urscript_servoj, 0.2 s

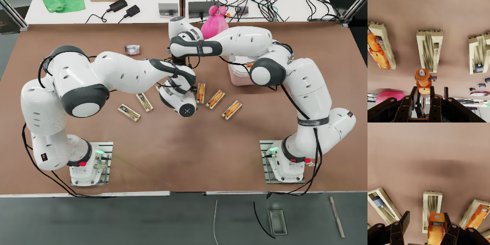R joints 34 57 21 -62 -5 104 45, 444 27 70, -32 -2 -95, 9 -100 -1, 61. L joints -68 29 3 -117 80 135 43, 389 7 96, 77 2 -64, -5 100 -3, 24. Camera -233 21 1052, 38 -1 -93, -2 -100 0
servoj([0.5981, 0.9945, 0.3599, -1.0734, -0.0950, 1.8117, 0.7804]) # right
rq_move(71) # right
servoj([-1.1954, 0.4980, 0.0601, -2.0422, 1.3953, 2.3601, 0.7583]) # left
rq_move(184) # left

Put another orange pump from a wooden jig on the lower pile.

servoj([0.5781, 0.9079, 0.3651, -1.1742, -0.0748, 1.8176, 0.7916]) # right
rq_move(72) # right
servoj([-1.1929, 0.4834, 0.0535, -2.0573, 1.3634, 2.3437, 0.7933]) # left
rq_move(255) # left
